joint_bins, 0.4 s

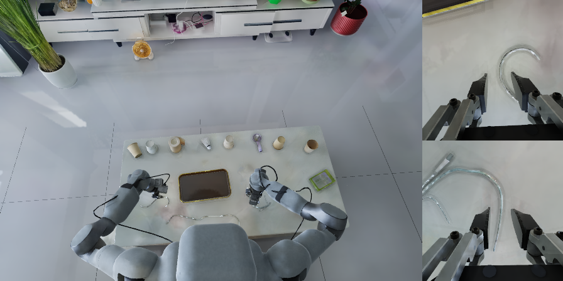R joints -22 39 -46 91 -48 29 -63, 366 -256 42, 1 -1 -100, 22 97 -1, 30. L joints 36 -41 21 -80 17 13 65, 397 281 37, -2 -17 -98, -100 7 1, 31. Camera 41 12 1477, 44 -2 -90, -3 -100 1

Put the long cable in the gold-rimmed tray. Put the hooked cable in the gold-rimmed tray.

127 130 128 124 126 129 131 73 129 126 129 129 131 127 126 77
